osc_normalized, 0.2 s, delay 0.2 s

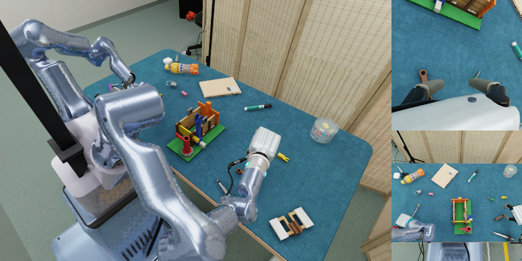R 376 -321 164, 29 49 -82, 89 19 42, 36, tips -6 68 134, -4 126 141, -12 86 85, -30 85 81, -49 91 78. L 336 337 17, 12 -4 -99, 30 95 0, 37, tips -8 65 135, -6 125 143, 5 86 86, 23 87 81, 41 93 79. Camera -130 -521 780, 49 47 -73, 68 -73 0

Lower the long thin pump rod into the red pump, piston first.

[0.000, 0.000, 0.000, 0.000, 0.000, 0.000, 0.21, 0.000, 0.000, 0.000, 0.000, 0.000, 0.000, 0.000, 0.000, 0.000, 0.000, 0.000, 0.000, 0.000, 0.000, 0.000, 0.005, 0.002, 0.001, 0.000, 0.000, 0.000, 0.17, 0.000, 0.000, 0.000, 0.000, 0.000, 0.000, 0.000, 0.000, 0.000, 0.000, 0.000, 0.000, 0.000, 0.000, 0.000]
